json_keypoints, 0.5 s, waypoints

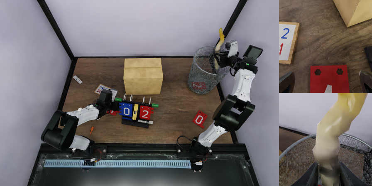R 471 -436 318, 86 36 -38, 37 -93 -3, 25. L 315 183 48, 62 -22 -75, -33 -94 0, 81. Camera -172 3 959, 52 1 -86, 0 -100 -1
{"right": {"points": [367.9, -478.2, 363.2, 462.2, -414.8, 318.7, 478.9, -456.3, 317.4]}, "left": {"points": [239.9, 209.2, 138.4, 297.8, 135.6, 48.0, 331.4, 230.7, 48.4]}}

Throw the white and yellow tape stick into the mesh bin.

{"right": {"points": [368.5, -476.6, 351.4, 468.6, -422.4, 312.2, 476.5, -440.7, 311.9]}, "left": {"points": [239.9, 209.8, 138.2, 296.9, 135.7, 47.5, 331.3, 231.4, 47.8]}}
